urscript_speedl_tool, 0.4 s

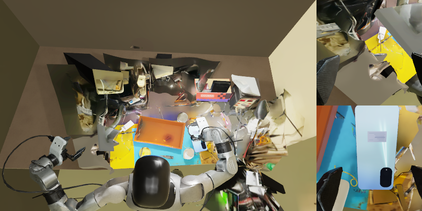R 224 1036 275, -7 97 24, 98 2 22, 82. L -351 852 191, 45 58 68, 85 -5 -53, 82. Camera 1113, 0 92 40, 100 0 0

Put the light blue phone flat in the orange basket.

speedl(in_tool([-0.007, 0.003, 0.037, -0.01, -0.01, 0.00]), a=5) # right
rq_move(0) # right
speedl(in_tool([0.000, 0.000, 0.000, 0.00, 0.00, 0.00]), a=5) # left
rq_move(0) # left
